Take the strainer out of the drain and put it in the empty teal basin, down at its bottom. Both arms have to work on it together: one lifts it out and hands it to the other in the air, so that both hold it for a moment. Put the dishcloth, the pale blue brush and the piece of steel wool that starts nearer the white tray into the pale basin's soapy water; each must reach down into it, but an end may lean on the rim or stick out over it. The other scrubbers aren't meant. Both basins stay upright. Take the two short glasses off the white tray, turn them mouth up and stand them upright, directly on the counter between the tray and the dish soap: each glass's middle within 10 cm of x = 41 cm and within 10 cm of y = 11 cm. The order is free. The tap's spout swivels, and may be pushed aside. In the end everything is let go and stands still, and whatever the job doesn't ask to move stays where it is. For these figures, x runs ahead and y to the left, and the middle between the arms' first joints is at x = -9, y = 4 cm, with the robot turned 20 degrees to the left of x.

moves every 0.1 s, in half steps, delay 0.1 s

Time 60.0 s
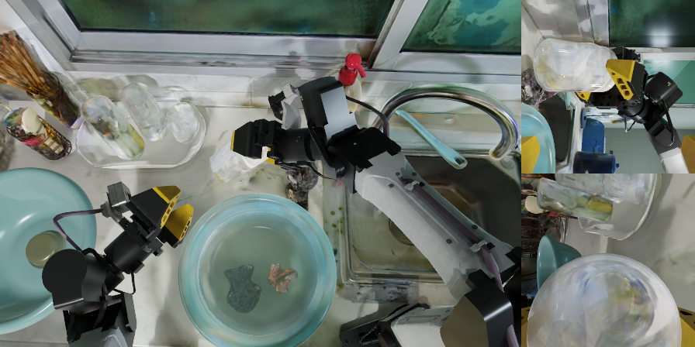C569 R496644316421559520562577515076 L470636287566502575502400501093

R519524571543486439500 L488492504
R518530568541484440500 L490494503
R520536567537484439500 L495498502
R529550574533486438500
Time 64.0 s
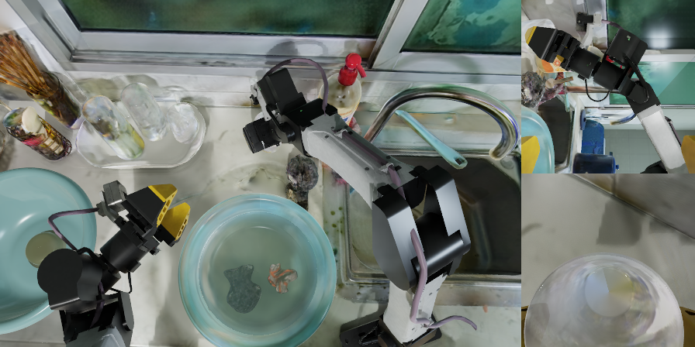C569 R508676341479589541590501544088 L468635288566502575502400501093

R497484508
R497478509508500503500
R497478509508500503500
R495452507506500502500
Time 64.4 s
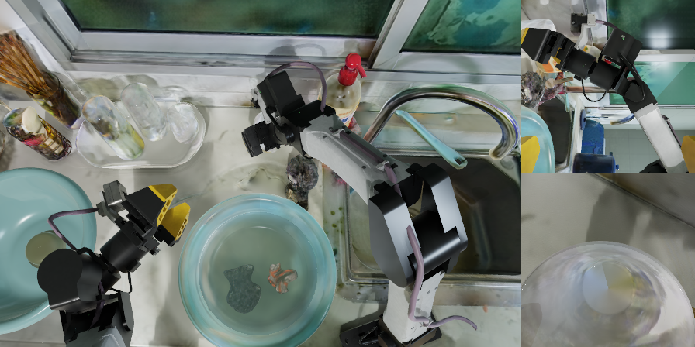C569 R508677341479589540590501544093 L468635288566502575502400501093

R496426505
R473376511511494506500
R445332523522488514500
R403336522529480519500
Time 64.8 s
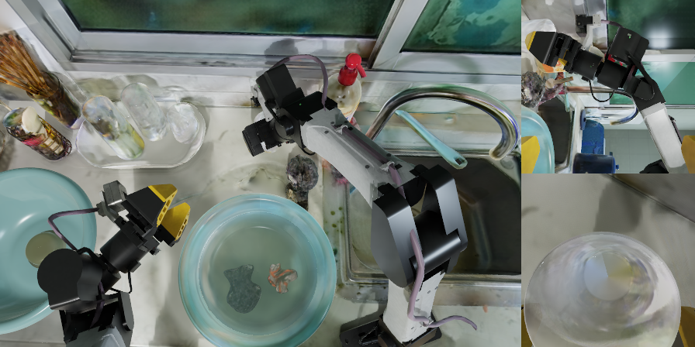C569 R509671340481591537590500544093 L468635288566502575502400501093

R367360509529472519500
R337408497525468518495
R330460494518470515495
R349510494510474508491
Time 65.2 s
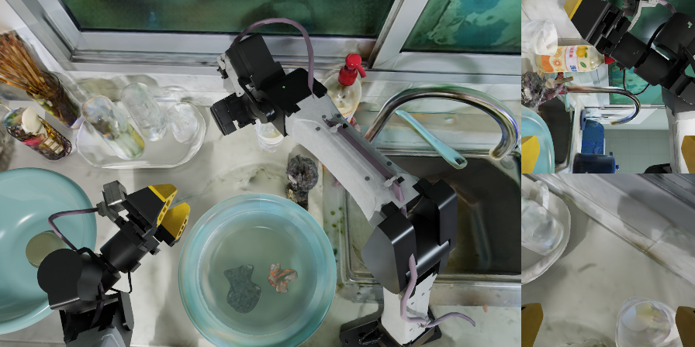C569 R489650343468582548583501555090 L468635288566502575502400501093

R365524496508478507493
R387508500510482508494
R400488500511486510500
R422482499510488508500
